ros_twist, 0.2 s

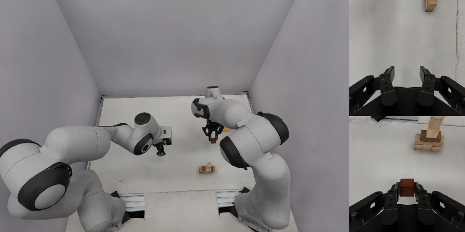R 379 -216 106, -50 -9 -86, -13 99 -2, 27. L 288 89 171, 1 -22 -97, -100 -1 0, 50. Camera -151 49 1168, 55 -2 -84, -3 -100 1

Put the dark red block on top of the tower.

right_twist: {linear: {x: -0.143, y: 0.045, z: 0.109}, angular: {x: 0.00, y: -0.01, z: 0.43}}
right_gripper: {position: 0.000}
left_twist: {linear: {x: 0.000, y: 0.000, z: 0.000}, angular: {x: 0.00, y: 0.00, z: 0.00}}
left_gripper: {position: 0.050}
